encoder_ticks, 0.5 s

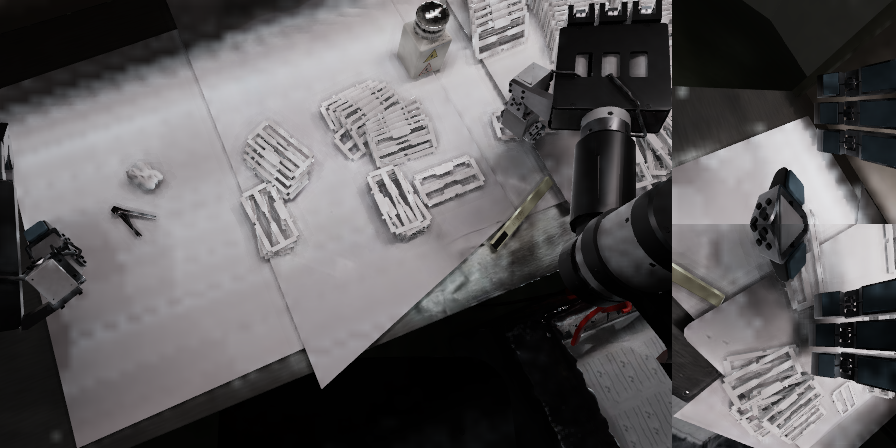R joints 122 -92 -95 -50 -88 43 68, 590 -241 30, -17 -18 -97, -58 82 -5, 34, tips -108 -67 130, -105 -106 127, -79 -123 130, -57 -142 123. L joints -82 -43 -37 109 90 -83 104, 444 388 114, 26 44 -86, 65 57 49, 43, tips -108 65 132, -109 113 132, -85 132 132, -61 151 125. Camera 288 57 547, 29 -1 -96, -2 -100 0
3440,1004,964,1477,1047,2539,2817,34,-108,-67,130,-105,-106,127,-79,-123,130,-57,-142,123,1111,1555,1627,3292,3075,1104,3232,43,-108,65,132,-109,113,132,-85,132,132,-61,151,125

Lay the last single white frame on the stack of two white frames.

3362,1033,1024,1337,1172,2347,2651,56,-108,-60,135,-120,-125,134,-93,-142,136,-70,-162,128,1111,1555,1627,3292,3075,1104,3232,42,-108,65,131,-109,114,132,-84,131,132,-61,150,125
